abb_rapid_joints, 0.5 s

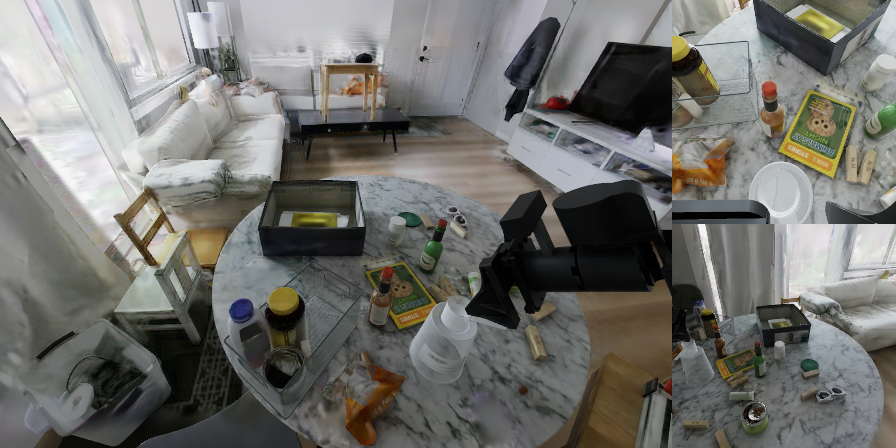R joints 9 88 86 -40 2 2, 402 59 224, 73 8 -67, 11 -99 0, 74. Camera 358 433 589, 58 -53 -62, -65 -76 3
MoveAbsJ [9.0,87.7,85.6,-40.5,2.1,2.0], vmax, fine, tool0;
g_MoveTo 73.8;

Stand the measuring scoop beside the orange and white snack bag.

MoveAbsJ [9.4,88.9,85.8,-40.4,2.7,2.6], vmax, fine, tool0;
